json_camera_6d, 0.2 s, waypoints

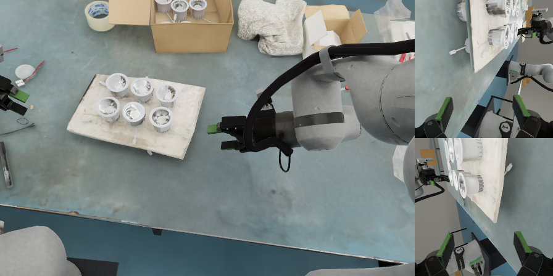R 19 1 852, -92 10 39, 39 45 80, 85. L -477 -84 856, 82 46 34, 50 -28 -82, 86. Camera 888, 7 -45 -89
{"right": {"position": [0.019, 0.001, 0.852], "rotation": [0.093, -0.886, 0.455, 0.388, 0.453, 0.803], "gripper": 0.085}, "left": {"position": [-0.477, -0.084, 0.856], "rotation": [0.279, -0.842, 0.461, 0.499, -0.283, -0.819], "gripper": 0.086}}

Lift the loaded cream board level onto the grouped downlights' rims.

{"right": {"position": [0.019, -0.002, 0.858], "rotation": [0.093, -0.886, 0.455, 0.393, 0.452, 0.801], "gripper": 0.085}, "left": {"position": [-0.478, -0.086, 0.859], "rotation": [0.288, -0.844, 0.452, 0.502, -0.269, -0.822], "gripper": 0.086}}
